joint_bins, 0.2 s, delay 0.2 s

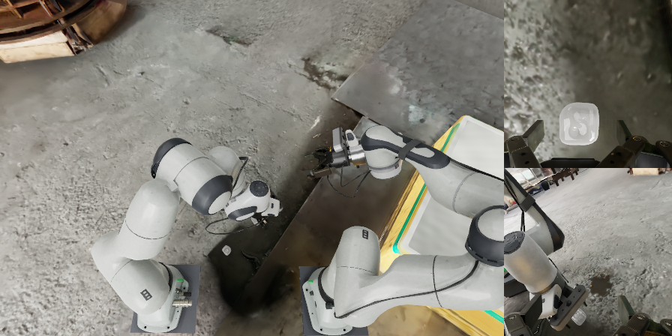R joints 76 -47 -95 -146 17 131 -93, 417 -219 338, 1 88 -47, 92 -19 -35, 88. L joints -42 40 -3 -136 21 175 -13, 302 -43 29, 0 0 -100, -80 -59 0, 87. Camera -121 -23 1302, 48 0 -88, 1 -100 0

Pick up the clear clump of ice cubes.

128 128 128 128 128 128 128 255 129 129 127 129 126 128 130 130
